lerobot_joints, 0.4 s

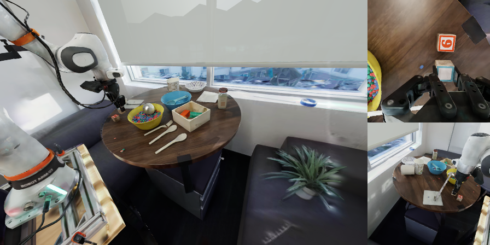R joints 10 -18 7 -157 3 140 2, 368 111 52, 0 0 -100, -20 98 0, 30. Camera 215 -587 373, 52 60 -60, 70 -71 -10
{"j1.pos": 10.0, "j2.pos": -18.3, "j3.pos": 7.1, "j4.pos": -156.8, "j5.pos": 3.1, "j6.pos": 140.0, "j7.pos": 2.1, "grip.pos": 34}

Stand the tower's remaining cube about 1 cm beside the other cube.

{"j1.pos": 10.0, "j2.pos": -16.5, "j3.pos": 7.8, "j4.pos": -158.9, "j5.pos": 3.1, "j6.pos": 144.1, "j7.pos": 3.4, "grip.pos": 0}
